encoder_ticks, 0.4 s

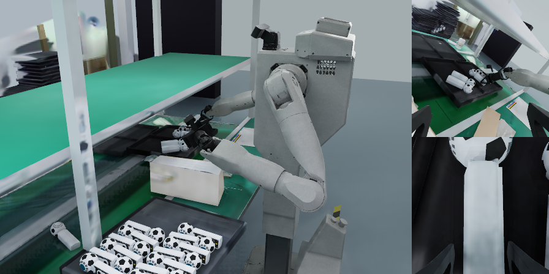R joints -39 -54 55 59 -57 -33 15, 712 -520 39, 55 12 -82, 21 -98 0, 48. L joints -33 30 15 -136 62 28 28, 387 192 346, 65 -76 4, -66 -55 51, 89. Camera -271 1679 903, 35 -87 -34, -93 -37 0
1601,1432,2668,2714,1394,1674,2214,48,1674,2385,2218,504,2752,2371,2368,89

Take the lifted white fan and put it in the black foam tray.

1613,1389,2650,2782,1369,1643,2194,49,1674,2385,2218,504,2752,2371,2368,90
